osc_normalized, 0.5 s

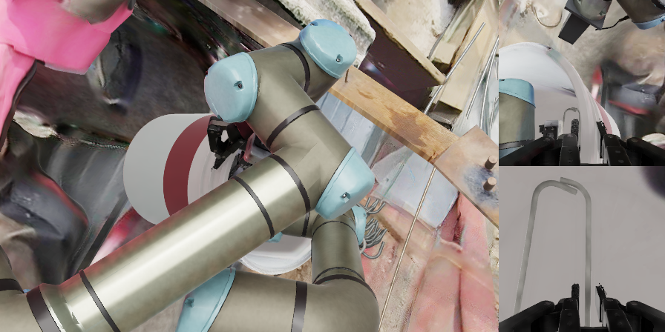R 522 340 74, -15 72 -68, -30 62 72, 20. L 466 193 380, -37 30 -88, -26 87 41, 21. Camera 189 -23 1242, 32 19 -93, 52 -85 0

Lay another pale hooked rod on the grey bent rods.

[-0.004, -0.008, 0.009, 0.000, -0.003, 0.002, 0.55, 0.000, 0.000, 0.000, 0.000, 0.000, 0.000, 0.99]
